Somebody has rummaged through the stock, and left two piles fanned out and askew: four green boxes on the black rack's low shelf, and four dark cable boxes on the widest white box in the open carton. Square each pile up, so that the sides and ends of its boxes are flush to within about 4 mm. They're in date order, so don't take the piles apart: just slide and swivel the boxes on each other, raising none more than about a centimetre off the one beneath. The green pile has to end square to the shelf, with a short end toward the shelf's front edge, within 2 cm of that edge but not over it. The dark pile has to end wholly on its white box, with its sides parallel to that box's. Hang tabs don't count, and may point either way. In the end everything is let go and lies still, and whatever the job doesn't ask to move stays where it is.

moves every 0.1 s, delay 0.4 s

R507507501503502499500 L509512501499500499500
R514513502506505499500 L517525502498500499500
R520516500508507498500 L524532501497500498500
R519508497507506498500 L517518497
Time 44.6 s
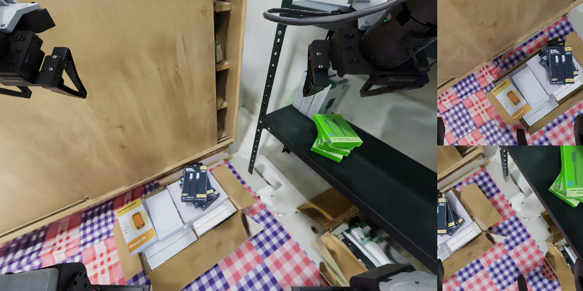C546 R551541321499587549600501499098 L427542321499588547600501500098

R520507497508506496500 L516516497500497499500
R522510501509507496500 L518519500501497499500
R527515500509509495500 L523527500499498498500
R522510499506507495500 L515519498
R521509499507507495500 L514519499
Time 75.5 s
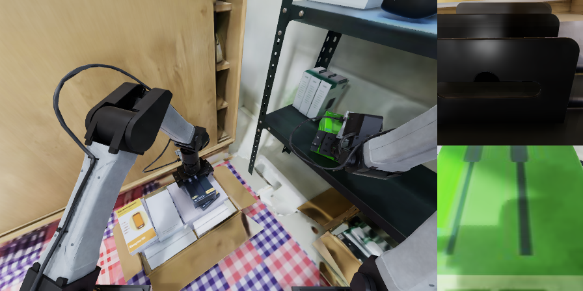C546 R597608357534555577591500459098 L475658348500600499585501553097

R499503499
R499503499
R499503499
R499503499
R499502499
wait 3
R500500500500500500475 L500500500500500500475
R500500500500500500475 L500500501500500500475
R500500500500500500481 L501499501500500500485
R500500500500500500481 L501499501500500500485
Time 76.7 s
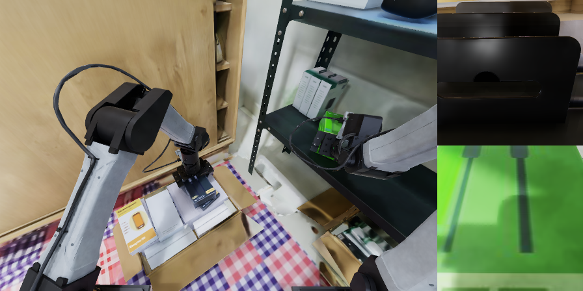C546 R597609357534555576591500459098 L475658348500600499585501553097

R500500500500500500481 L501499502501500500485
L501499502
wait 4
R500487500504505498490 L502489499500497498490
R499475500508509496490 L504478497500494497490
R498475502508516497490 L505478496501487496490
R496477506507521497490 L507479498502480495490
R497476507508521498490 L509480503503479495490
R500475507509519497490 L510480505503480495490
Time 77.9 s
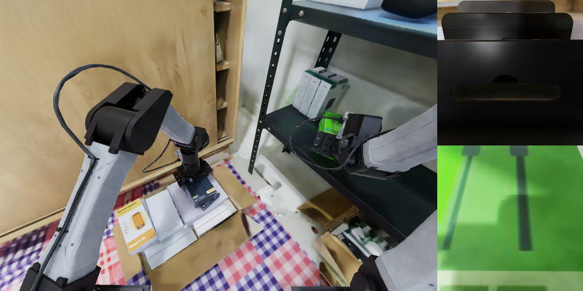C546 R597609356535555576591500458093 L475658347499600498585502553089

R505475507509515497490 L510487509504486497490
R506475509509511497490 L510493511504491498490
R506476510508507497490 L510495512504494499490
R504481509507504498490 L510496511504496498490
R503485508506502498490 L509496511504497498490
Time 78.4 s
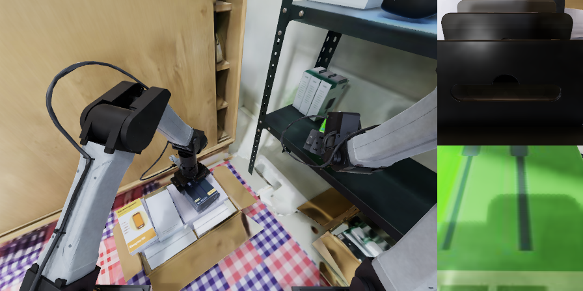C546 R594608355548555569582499443093 L473657343498600495574505567089

R502487507505501498490 L509497511504498498490
R502490506504501499490 L508498509503499499490
R502493504503500499490 L508499508502499499490
R502496503502499499490 L507500508502499499490
R501495503 L508499508502499498490
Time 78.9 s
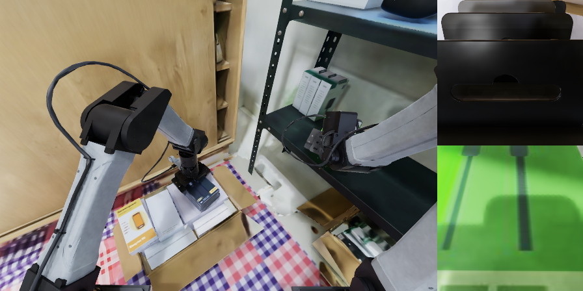C546 R595608354552554567579499439093 L474657344498600496570504571089

R501493503503500499490 L508499508502499498490
R502493503503500499490 L507500508502499498490
R502493503503500499490 L507500508502498498490
R502493503 L507499508502498498490
R502493503 L508499508502499498490
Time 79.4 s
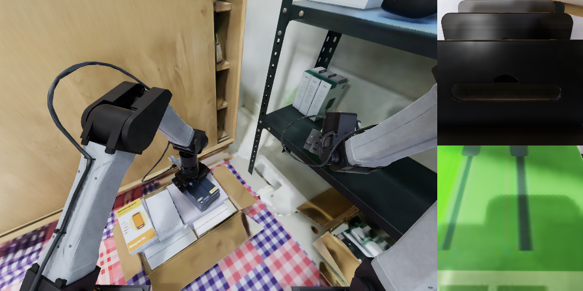C546 R594609354551554567580499440093 L474658344498600497570504571089

R503493503 L507499508502499498490
R503493503 L507500508502498498490
R503494502 L508499508502499498490
R503494502 L508499508502499498490
R503494502 L508499508502499498490
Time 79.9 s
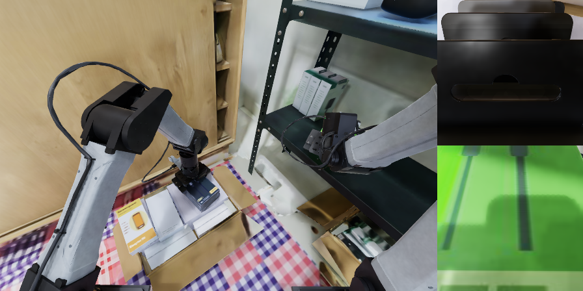C546 R594608354550554568580500440093 L474658344498600497570504571089

R503494502 L508499508502499498490
R503494502 L508499508502499498490
R502495502 L507499508502499498490
R502495501 L506500505
R501495501 L504499503
R501496501 L504499503
R501496501 L504499503
R501496501 L504499503
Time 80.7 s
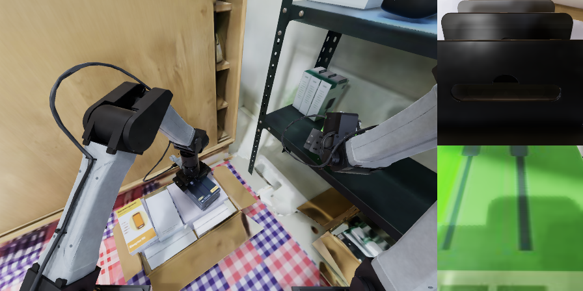C546 R594608355550553568581500441093 L475658345498600498570503571089

R501496501 L504499503
R501496501 L504499503
R501496501 L503499502
R501496501 L503499502
R501496501 L503499502
R501496501 L503499502
R501496501 L503499502
R501496501 L503499502
R501496502 L503499502
R500497502 L502499502
R500497502 L502499502
R500496502
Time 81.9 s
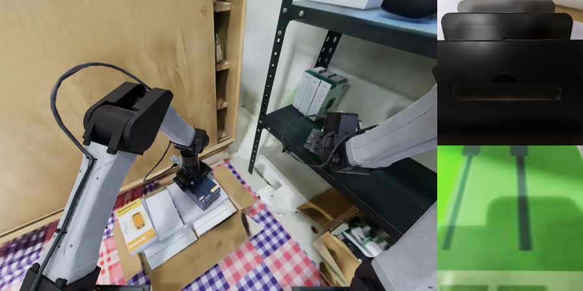C546 R594608355551553568580500440093 L475658345499600498570502572089

R500497502
R500497502
R500500501 L501499501500499500514
R500504500500500500490 L501499500500499500511
R499506499 L498508498499500500508
R498508498 L495517494
R498509498498499501514 L494518493
R497510498498499501506 L494512493
R495517496496498501505 L495504496
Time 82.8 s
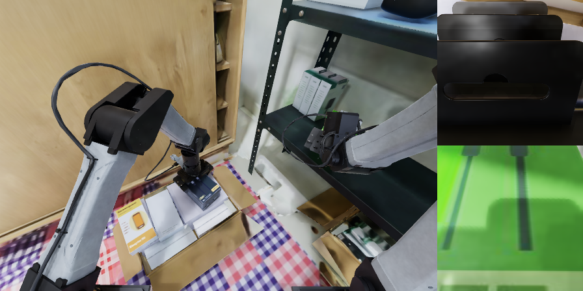C546 R595607355551551569580501440093 L476658347499600500569501572097

R494526492494498502500 L496500499
R493531489492497503500 L496499500
R492534487491497503500 L496499500500500501500
R491532488492497503500 L496499499
R491529490493497503500 L495499497
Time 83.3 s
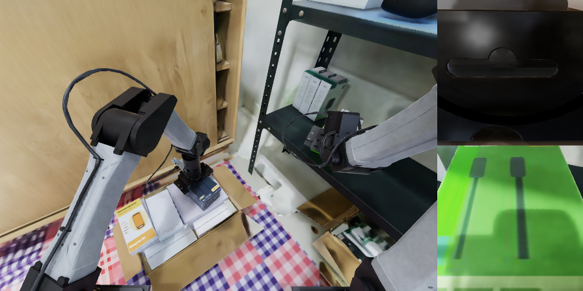C546 R595606356552549570580502440098 L476662346500600499569501572097

R491527490493497503500 L495499497
R492522492494498503500 L496499497
R494518493495498502500 L496499497
R495515495496499502500 L496499497
R495515495496498502500 L496499497
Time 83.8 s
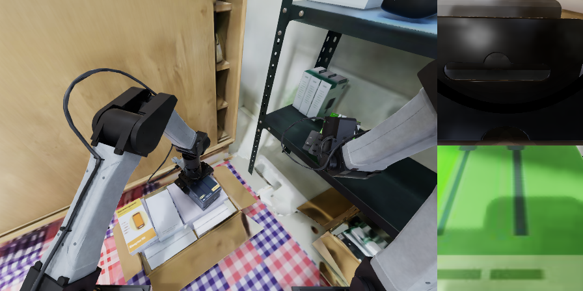C546 R595610355551551569580501440098 L476662347500600500569500572097

R495515494495498502500 L496499497
R495516494495498502500 L496499497
R494516495495498502500 L496499497
R493516495495498502500 L496499497
R494516495495498502500 L496499497
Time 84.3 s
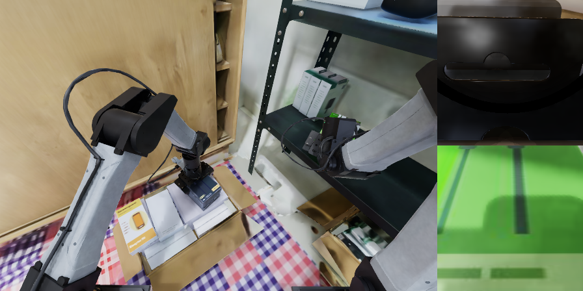C546 R595610355551551569580501440098 L476662347500600500569500572097

R494516494495498502500 L496499497
R494516494495498502500 L496499497
R494516494495498502500 L496499497
R494516494495498502500 L497499498
R494516494495498502500 L497499498
R495516494495499502500 L497499498
R496513495496499502500 L497499498
R497510496497499501500 L498499498
R497508496 L498499498
R497508496 L498499498
R497507497 L499499498
R497507497 L499499498
R497506497 L499499498
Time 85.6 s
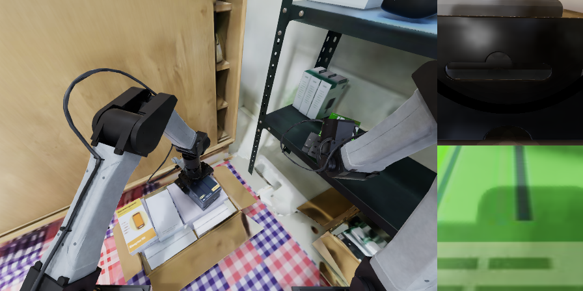C546 R594612354551552568580500440098 L476662347500600500569500572097

R497506497 L499499498
R497506497 L499499498
R497506497 L499500498
R497506497 L498499498
R497506497 L498499499
R497506497 L499499498
R497506497
R497506497
R498505498
R498504499
R498503499
R498503499
R498503499
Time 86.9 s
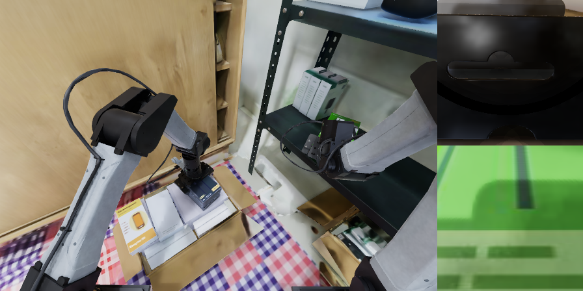C546 R594613354551553568580500440098 L476662347500600500569500572097

R498502499
R498502499 L500499501
R498502499 L500498502
R498502499 L500498502
R498502499 L500498502
R498502499 L500498502
R499502500 L500498502
L501498502
L501498501
L500499502
L500499502
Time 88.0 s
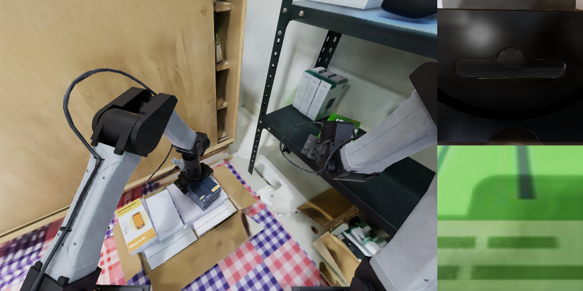C546 R594614353550554568580499441098 L476662346499600499569501572097

R500499500500500500475 L500499501500500500475
R500499500500500500475 L500500500500500500475
R501498500500500500480 L500501499500500500485
R501498500500500500480 L500502499500500500485
R501498500501500500481 L500502499500500500485
L500501499
L499501500
L499501500
hold
R501485499504506497490 L499490500500502498490
R501472498509511493490 L498478500500505497490
R496473501509516493490 L500483503500511497490
R492475505508520494490 L504490512501516496490
R490473508509522496490 L507494515502516495490
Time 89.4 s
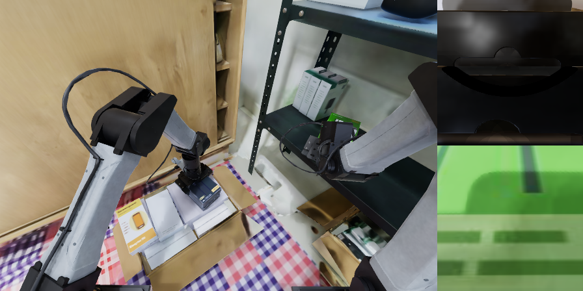C546 R594614353550554568580499441093 L476662346499600499570501572089

R489473509511523496490 L508494515503515495490
R489473509514523496490 L511496518505510497490
R491472509515525496490 L514498519506506498490
R494472509515522496490 L512503516505503499490
R496471510517519496490 L508508511503501499490
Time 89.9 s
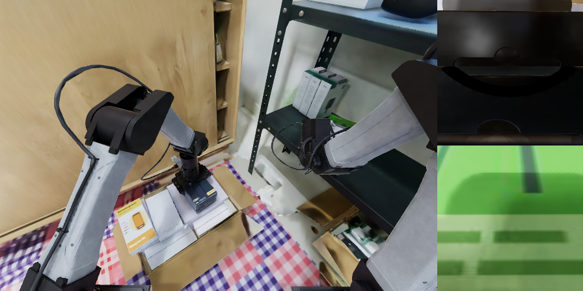C546 R588613351562553558571493430093 L474660343498600495580504560089

R500473510516515496490 L507509507
R503474510514512495490 L506509506
R504480508511508496490 L506509506501501500514
R505485507508505497490 L506508507502501499511
R505489506505503498490 L506508507502501499508
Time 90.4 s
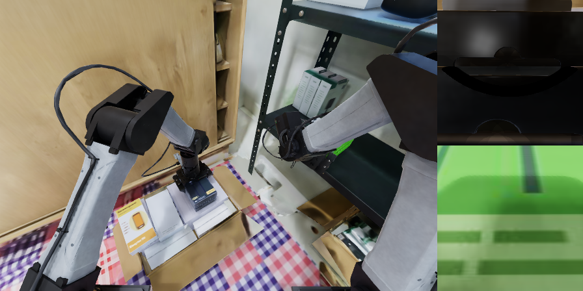C546 R582612350573552546556494417093 L475659345499600498583502556089

R505492505504503498490 L505508505
R505494504503502499490 L505509504
R505496503503502499490 L505509504
R505496502502502499490 L505509504
R506495501502502498490 L505509504
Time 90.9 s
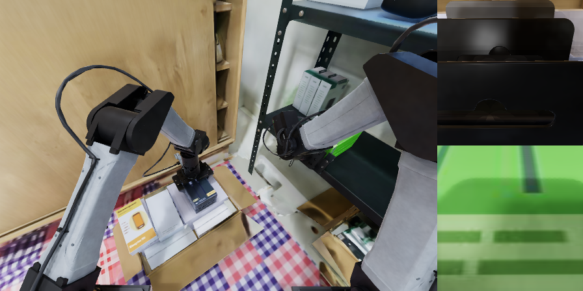C546 R582612351574551544552498415093 L475660346500600498583501555097

R507493502502502497490 L505509504
R508492501502503497490 L504508502
R508492501502503497490 L503505502
R508492502502503497490 L503502502
R508492502502503497490 L503501502
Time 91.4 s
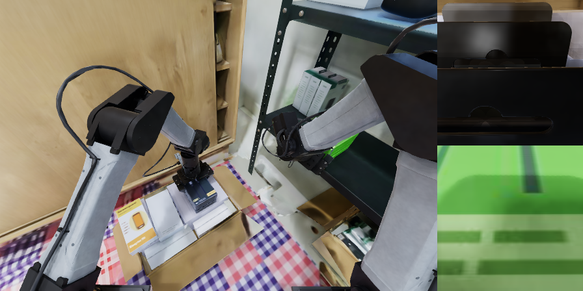C546 R581614351572553545554499416093 L475660346500600499583501555097

R508492502502503497490 L503501502
R508492502502503497490 L502501502
R508492502502503497490 L502501502
R507492502502503497490 L502501502
R506492502502502497490 L502501502
R503492502502502497490 L502501502
R502492502502501497490 L502501502
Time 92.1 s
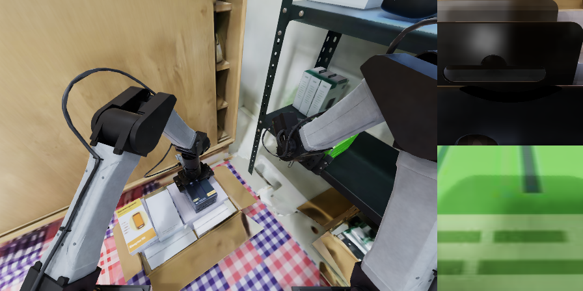C546 R581614351572553545554499416093 L476662346499600499583501555097

R502492502502501497490 L502500502
R503493502502501497490 L502500501
R503492502502501497490 L502500501
R502493502502502497490
R503493501502502497490
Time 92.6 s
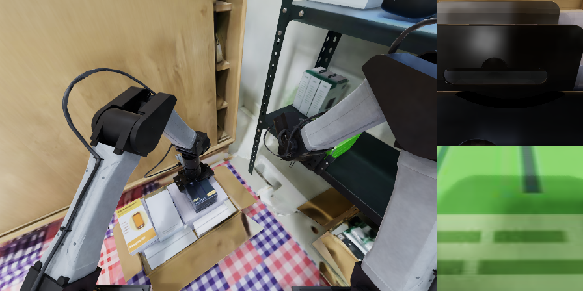C546 R582614351572553544553499415093 L476662346499600499583501555097

R503493501502502497490
R502493501502502497490
R502493501502502497490
R502498500501501498490 L500494498
R501503499500500499490 L499488496
R500503499 L499484496
R499504499499499500490 L499480496
R499505499499499500514 L499473496
R498507499498498501506 L499466497
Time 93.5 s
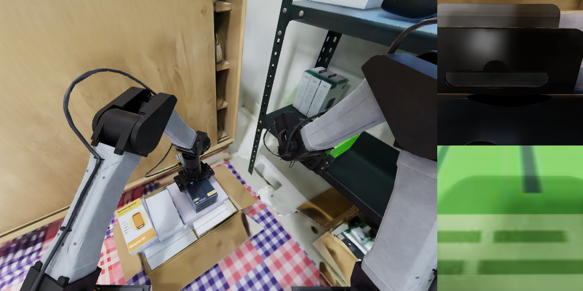C546 R582614351572553545553499415093 L476662347499600499584501555097

R497506497498499500505 L499463498
R496505495498500499500 L498463498
R493504494 L497465497
R490504493498500498500 L497465497
R488504493 L499462502502499499500
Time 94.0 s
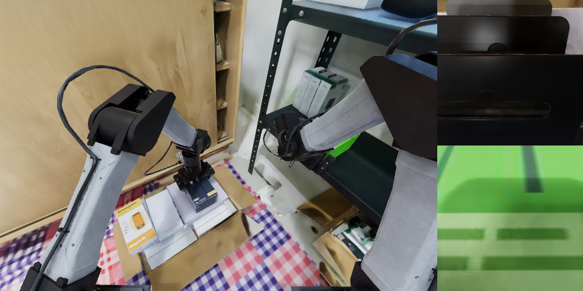C546 R582614351572552545553500415098 L476658346499600499584501555097

R484504492500500498500 L502459507503499499500
R483503492 L502459508504499498500
R483503492501500499500 L503459509505499498500
R484502492 L506463494506499500500
R485502493502500499500 L511468479508499503500
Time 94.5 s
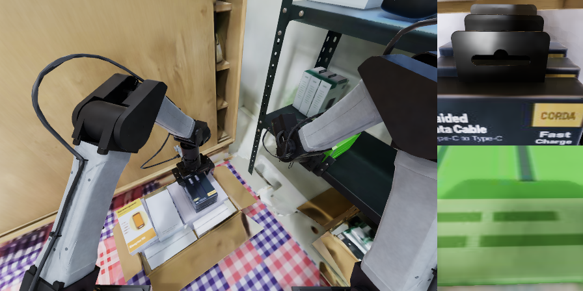C546 R581614350574551544552497415098 L476649346499600498584502555097

R486502494 L509475469507499505500
R485494499504499500500 L509482465507497506500
R482487504507499501500 L507487465509495507500
R483485507507499501500 L504488471508494507500
R486488507503499508500 L505491471509494507500
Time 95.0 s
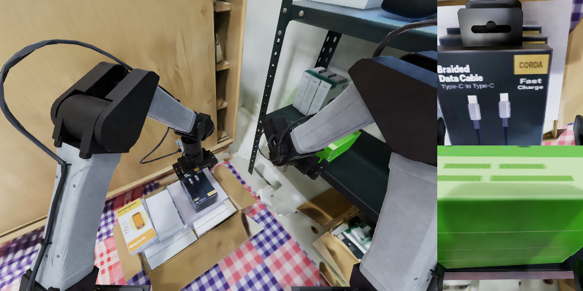C546 R577614347576549544551497414098 L481640344499600503585499552097

R490491507499500514500 L506495471511493507500
R491493507499500516500 L502496474509493507500
R489492509500499518500 L498505475508493508500
R490493508499499517500 L494513479508493508500
R490493507498499518500 L490522476507493510500
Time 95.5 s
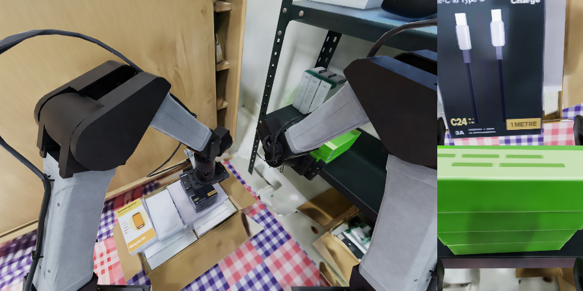C546 R574613346576549543551496414098 L489639331494599512587500550097

R490493508500499515500 L486521478503494510500
R490492507499499515500 L482530482504494511500
R490491506496498516500 L482535489508495511500
R490490507497498515500 L482531489507496511500
R490489508497499517500 L480526496504496509500
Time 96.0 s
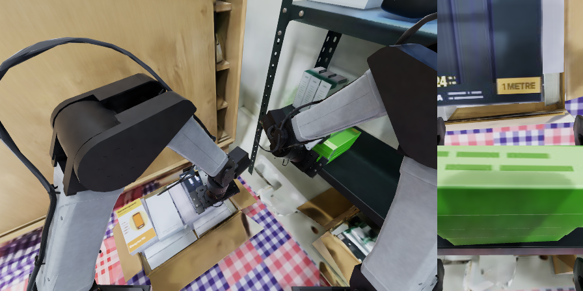C546 R573613345568563537551495414098 L495644322488597521586500551097

R489490507496498517500 L484519509504495505500
R490490507497498515500 L487513512504496503500
R489495505495498516500 L486511510503496504500
R489499503492498517500 L484510508502497504500
R490500504494499515500 L484508506502497504500
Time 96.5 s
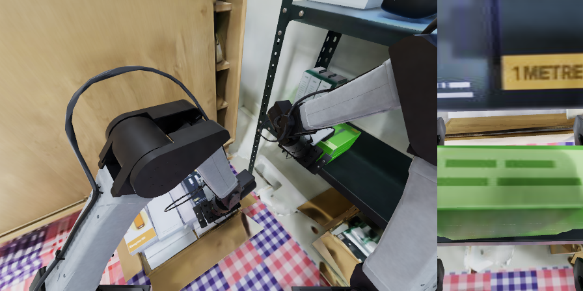C546 R573612345559575529551494414098 L495657319481594527586502551097

R489501505494499516500 L488502503502497503500
R489502503492498516500 L493497502502498502500
R490502503493498515500 L495495502502498502500
R490504502496498511500 L494495502502497502500
R490506499497498508500 L493496503502497502500
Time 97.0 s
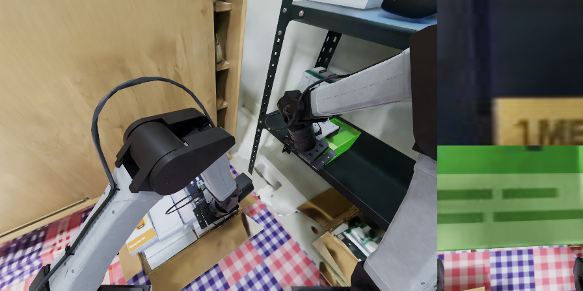C546 R573611344547586521551493414098 L494662320480594528585502553097

R492508496497498505500 L492496503502497502500
R494509495497499504500 L492496503502497502500
R495508494497499503500 L492496502502497502500
R495508494496499503500 L492496502502497502500
R495508494496499503500 L492496502502497502500
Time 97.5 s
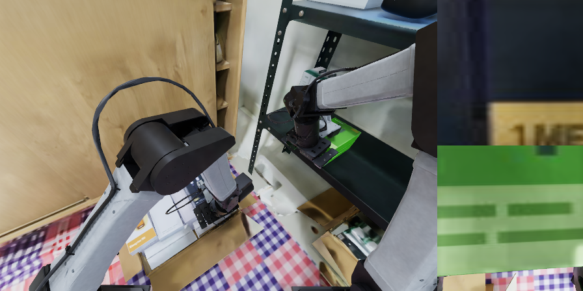C546 R572612344538591515551493415098 L494662321480594529585502553097

R495508494497499503500 L492496502502497502500
R495507495497499504500 L492496502502497502500
R495507494497499503500 L492496502501498502500
R495507494497499503500 L493497501
R494506494497499503500 L496497500
R494506494497499503500 L497497500
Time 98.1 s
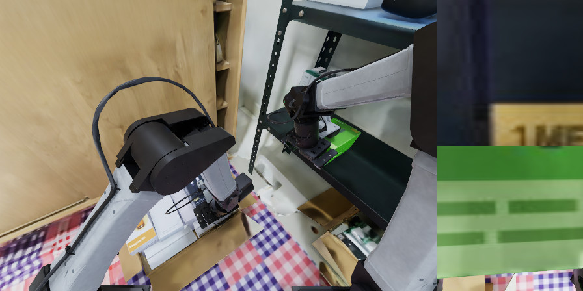C546 R572612344538591515552492415098 L494662321480594529585502553097

R494506494497499503500 L497497500
R495506494497499503500 L497497499
R495506494497499503500 L497497499
R495506495497499503500 L497497499
R495506496498499503500 L497497500
R495505496498499503500 L497497500
R496505495497499503500 L497497499
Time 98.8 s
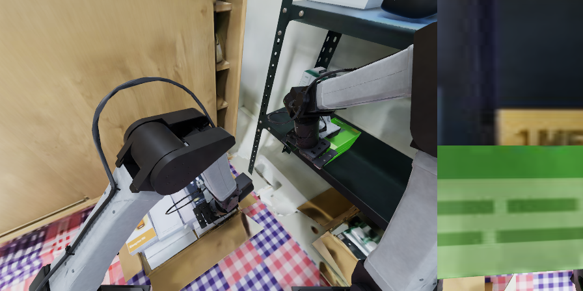C546 R572612344538591515552492415098 L494662321479593530584502554098

R496505496498499502500 L497497499
R496505496498499502500 L497497499
R496505496498499502500 L497497499
R496505496498499502500 L497497499
R496504496498499502500 L497498499
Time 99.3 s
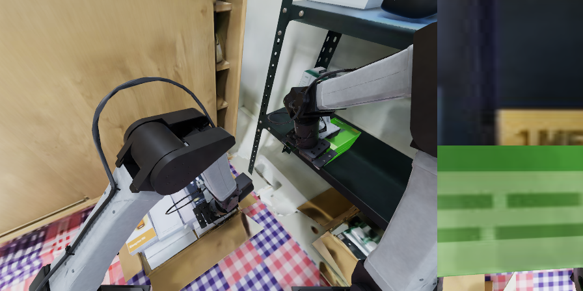C546 R572613344537592514552492415098 L494662321479593530584502554098

R496504496498499502500 L498497500
R496504496498499502500 L500497501
R496504496498499502500 L500497501
R496504496498499502500 L500497502
R497504497 L500497502
R497503498 L500497502
R498502499 L500497502
R499502499 L500497502
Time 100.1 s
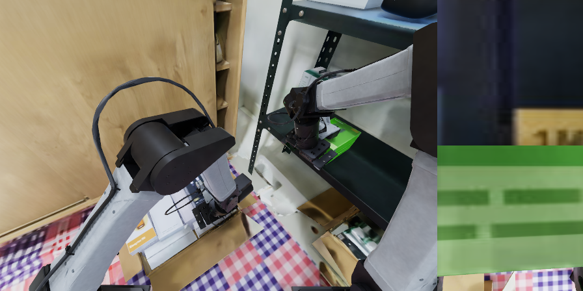C546 R572613343537592514552492415098 L493662321478593529584503554098

R499501499 L500497501
R499501499 L501497501
R499502499 L501498501
L501498501
R499501499 L501498501
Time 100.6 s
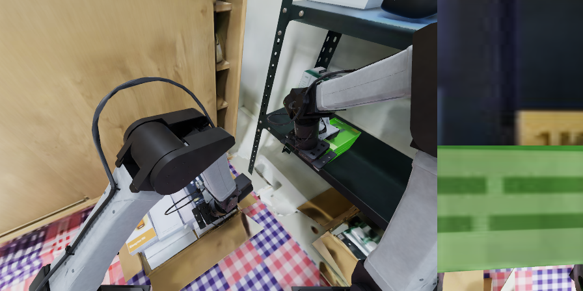C546 R571613343536592514552492415098 L493662321478593529584503554098

R499501499 L501498501
L501498501
L501498501
hold
hold
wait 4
